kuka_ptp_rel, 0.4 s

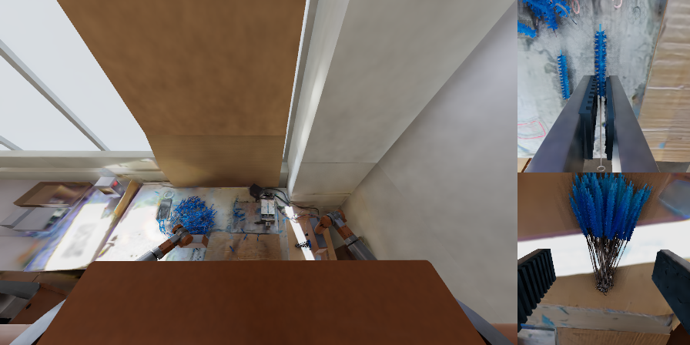R joints 109 -72 -118 -78 25 88 107, 321 -295 77, 0 0 -100, -100 -10 0, 70. L joints -83 -70 128 -93 -12 76 -38, 302 371 36, 0 0 -100, 0 -100 0, 5. Torso joints 425. Base. Camera 60 0 985, 66 0 -75, 0 -100 -1

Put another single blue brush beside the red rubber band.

R: GRIP(70.0)
L: PTP_REL {A1 2.26, A2 3.12, A3 -1.41, A4 -2.17, A5 -1.14, A6 -0.69, A7 2.33}
L: GRIP(0.0)
SET_base({forward 0.0, left 0.0, turn_left 0.35})
